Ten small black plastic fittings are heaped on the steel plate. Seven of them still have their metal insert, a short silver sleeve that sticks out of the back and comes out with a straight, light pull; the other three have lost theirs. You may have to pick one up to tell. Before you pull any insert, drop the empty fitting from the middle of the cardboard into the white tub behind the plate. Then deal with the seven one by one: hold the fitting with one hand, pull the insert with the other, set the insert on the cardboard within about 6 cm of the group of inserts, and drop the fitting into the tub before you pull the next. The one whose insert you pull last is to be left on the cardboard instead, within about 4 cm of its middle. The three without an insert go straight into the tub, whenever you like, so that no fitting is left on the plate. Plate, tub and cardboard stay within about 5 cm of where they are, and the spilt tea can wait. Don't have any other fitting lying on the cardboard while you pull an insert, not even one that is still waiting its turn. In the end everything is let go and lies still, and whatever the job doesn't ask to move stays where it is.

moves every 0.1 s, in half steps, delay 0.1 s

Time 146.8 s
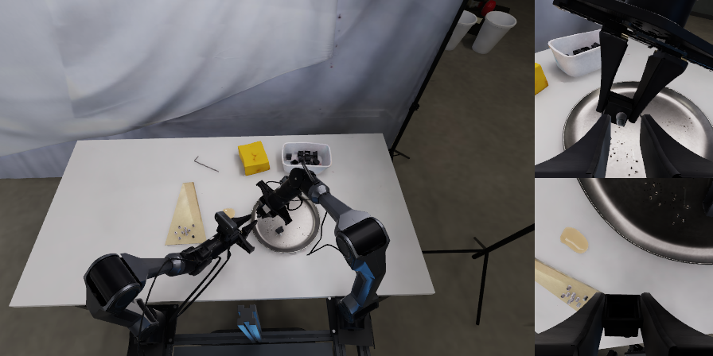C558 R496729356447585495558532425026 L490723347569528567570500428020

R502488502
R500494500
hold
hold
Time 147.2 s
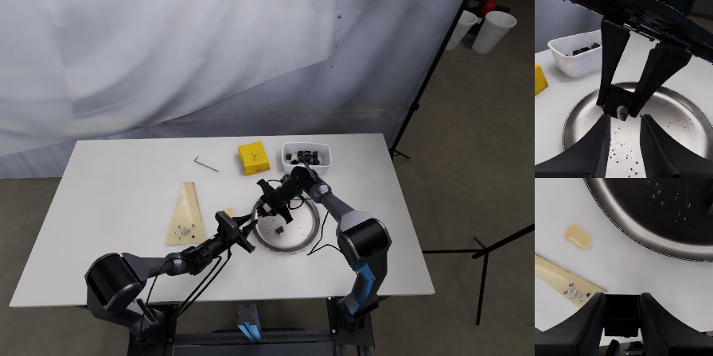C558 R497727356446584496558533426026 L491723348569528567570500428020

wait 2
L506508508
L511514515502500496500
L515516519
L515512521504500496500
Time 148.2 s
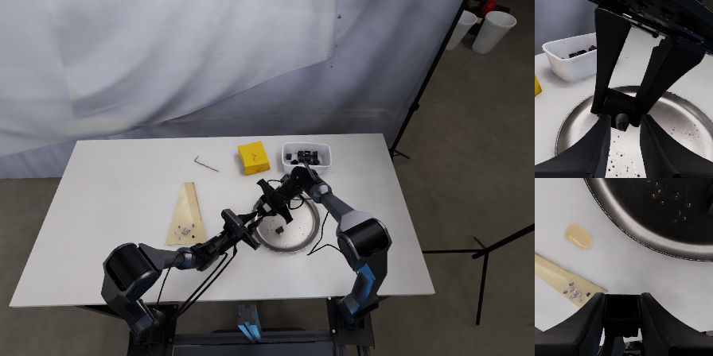C558 R497727356446584496558533426026 L495726352570525567569500428020

hold
hold
L498502502498500500479
L498502502498500500479
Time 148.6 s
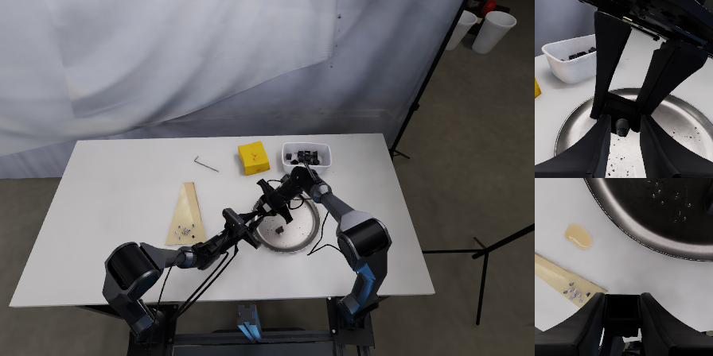C558 R497727356446584496558533426026 L495726352570525567569500428014

L498502500498500500492
L500502498498500500494
L494500494498500500494
L491500489500500500494
L489500487
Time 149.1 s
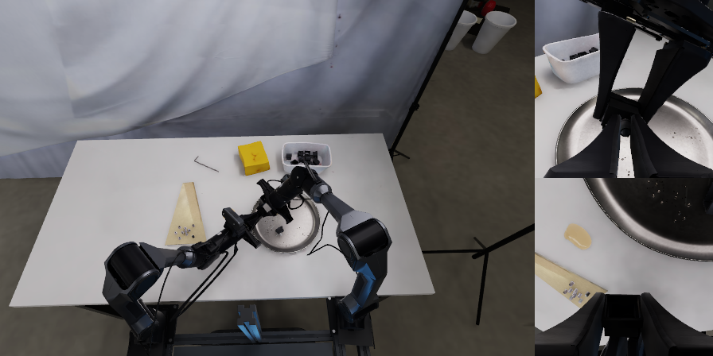C558 R497727356446584496558533426026 L495726353570525567569500428007

L485498485
L481496481
L481496481
L485496485
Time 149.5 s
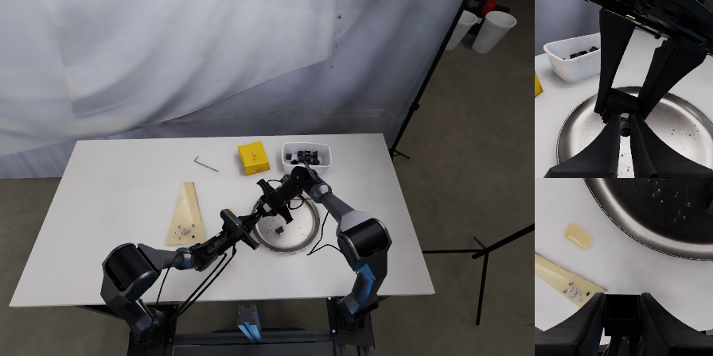C558 R497727356446584495558533426026 L494726351570525567569500428007

L490494491
L494494494
L494494496
L494492496
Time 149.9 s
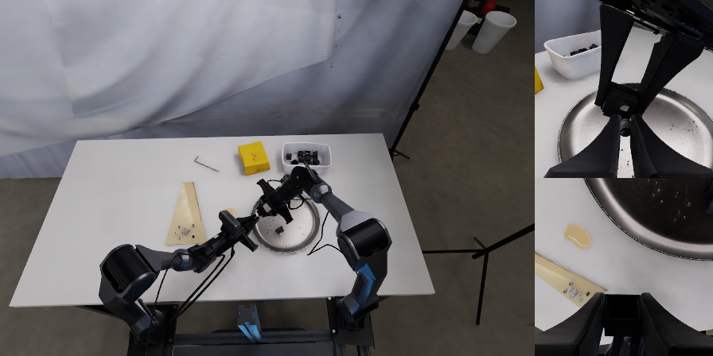C558 R497727356446584495558533426026 L493726350570525567569500428007

L496494496
L498496498
hold
hold
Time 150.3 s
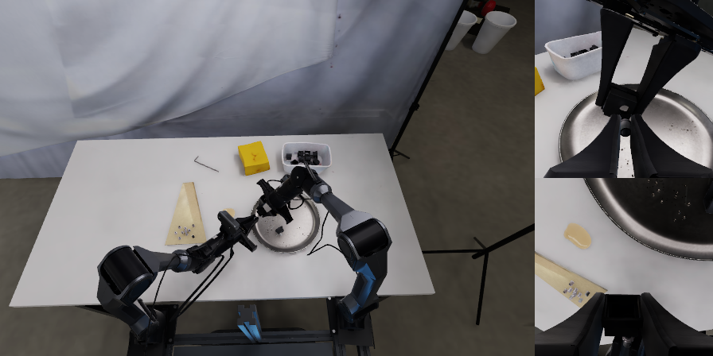C558 R497727356446584495558533426026 L492725350570525567569500428007

hold
L473502489494496506494
L443506479487492513494
L441512479485492515494
R517502525506502496490 L442528491481490519494
R533506552515504491490 L446536499477488523494
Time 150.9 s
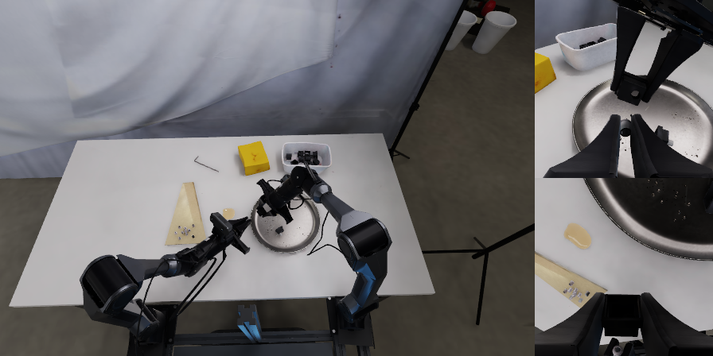C558 R497727356446584496558533426026 L485724347567531568571500430007

R541508562519506489490 L450536503477488523494
R550512573521506487490 L450538503475488523494
R552516579521506485490 L450536505473488523494
R552516579521506485490 L454532506475488521494
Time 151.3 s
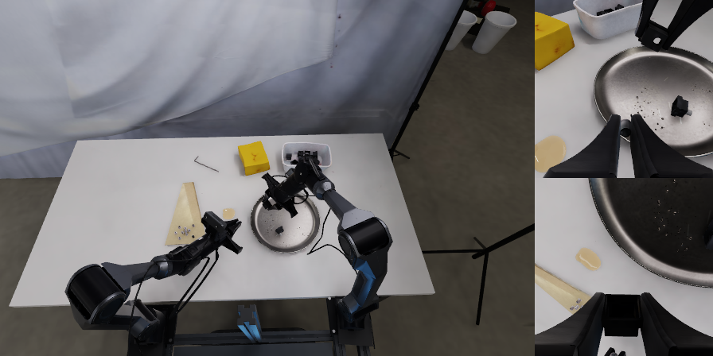C558 R502727364451587504559537428026 L477729347558546568576500435007

R554516581523506483490 L456528508475486521494
R556514583523504483490 L456526508475486519494
R558514585523504481490 L456526508475486519494
R557514587523504481490 L454524508473486519494
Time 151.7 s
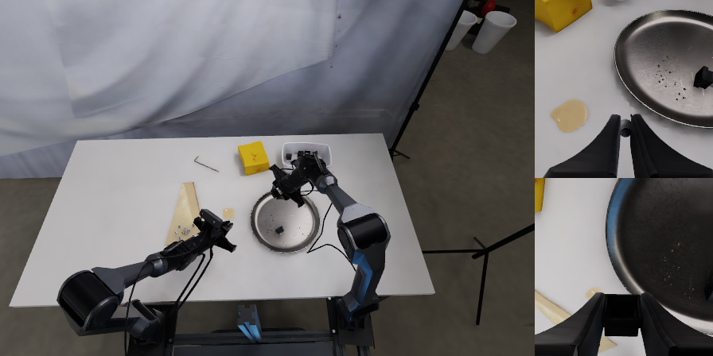C558 R510729376458590515560540430026 L469734348548560564580501440007

R558514585523504481490 L456524508473486519494
R558514585523504481490 L456522508473486519494
R560514585523502481490 L456522506473486517494
R559514587523502481490 L456524506471486516494
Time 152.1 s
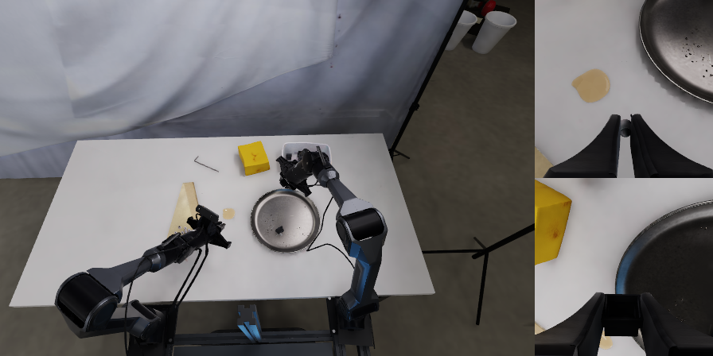C558 R518731389467591526562542434026 L462737349536572559584501446007

R559512587523502481490 L458526504469488516494
R559512587523502479490 L460526502467488514494
R560512585521500479490 L462530500467488514494
R560510585521500479490 L462532500467486514494
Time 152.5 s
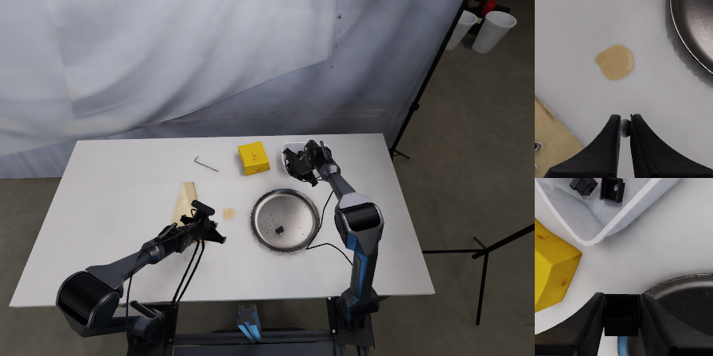C558 R526733401476590536566543438026 L455739350526582551588501452007

R562512585521500479490 L462532500465486514494
R559512587523500479490 L460532498465486514494
R558512583521500481490 L460530498465486514494
R548518585519498483490 L458530498461486516494
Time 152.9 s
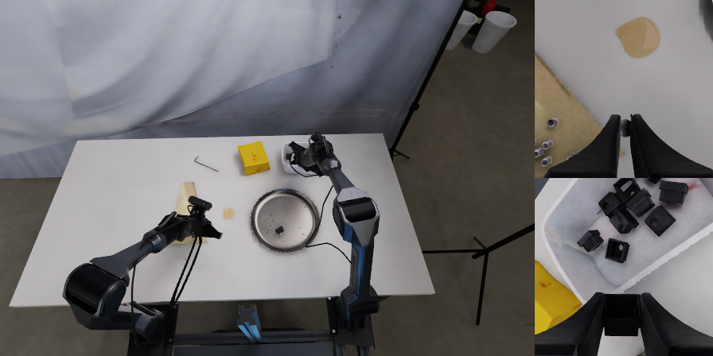C558 R535735414485588545570542442026 L449743350518590539591500459007

R537526588515498485490 L454532498457484516494
R524522567511498489490 L462526496465488512494
R513530563508500492490 L460530494463486512494
R505536564504500496490 L456532494459484514494
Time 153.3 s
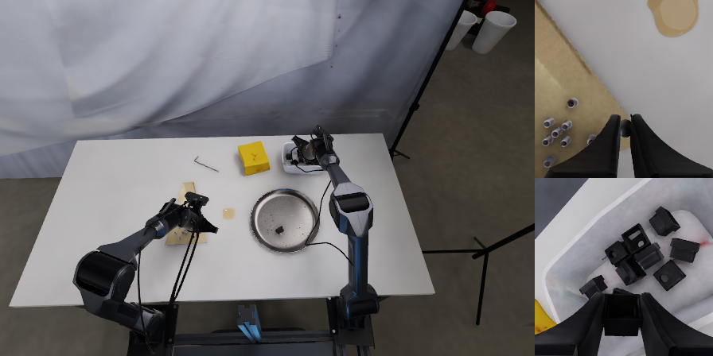C558 R539739426490585551573541446026 L443746351509597523594500466007

R503528548 L458550496459486514494
R507520524 L464564494463488512494
R510510507500500498523 L478564491476492507494
R512502505500500498523 L488556491486496503494
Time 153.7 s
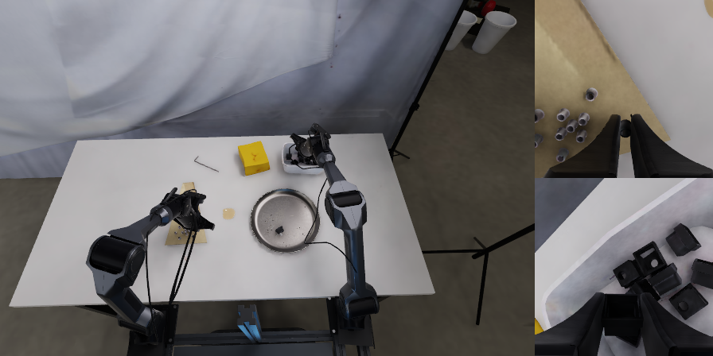C558 R538743432490585552574541447027 L437753351502600507596500472007

R511486477500498496518 L494536494492498502494
R513470451498496496500 L496522496
R510458434498494496500 L496514494494498502494
R494466432496484492500 L496512492494498502494
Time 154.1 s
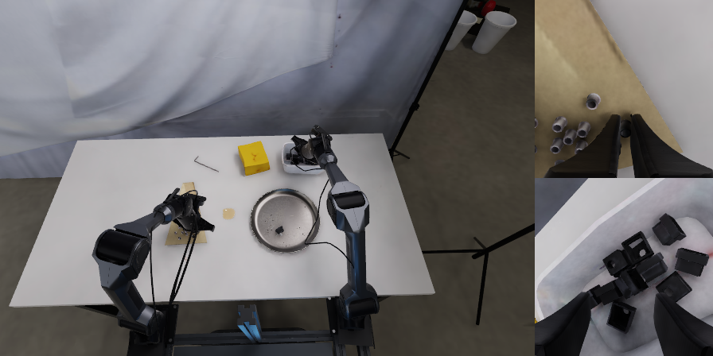C558 R540741427491586550575539446047 L436757351501600504596500473007

R480484427493476488500 L498512492494500502494
R475500437491476487500 L498512492494498502494
R466510432487472485500 L498510494496498502514
R464514424485468485500 L498506496496500500509
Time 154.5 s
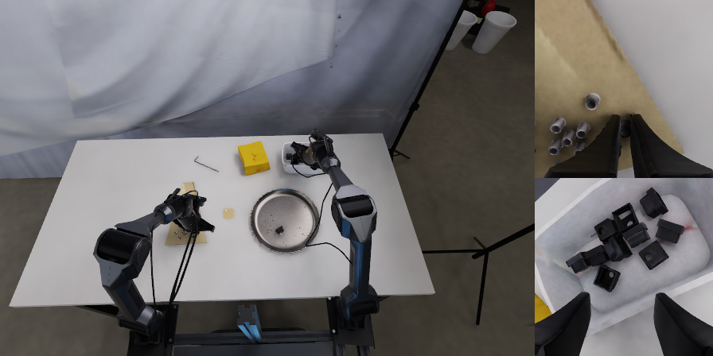C558 R538738417490588546582533453047 L436758351501600503596500473008

R472512432487472485500 L500502496498500500505
R472512428487470485500 L498476494
R470512424485468485500 L496450492504500500500
R475510437487472487500 L496446494
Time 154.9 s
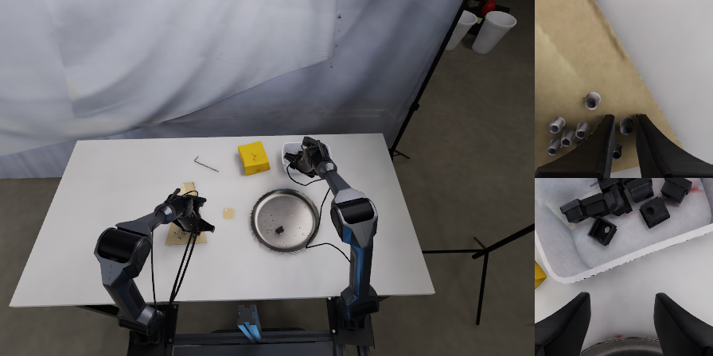C558 R533739406490592538590525464047 L436758350501600502597500474015

R474512430487468487500 L491436483520498495506
R470514424487466487500 L484434469530496494506
R475512435489472489500 L484446471528496494500
R472512430487470487500 L485448475536496492500
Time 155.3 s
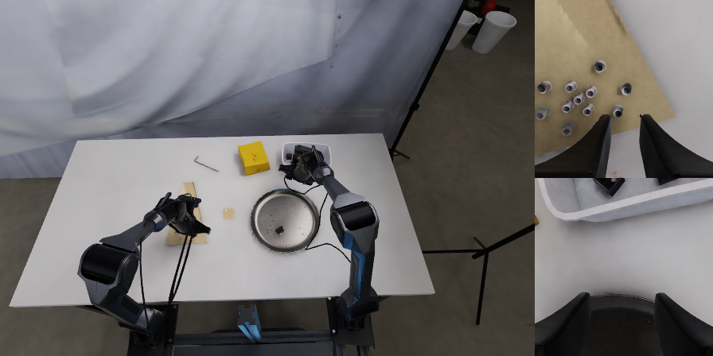C558 R529740395490595530596517479047 L434749346503599510597500475020

R470512424487466487500 L483444477543496490500
R477510439489472489500 L487454483536496492500
R476512433487468489500 L487452483538496492500
R474514427487464487500 L485450481543496490500
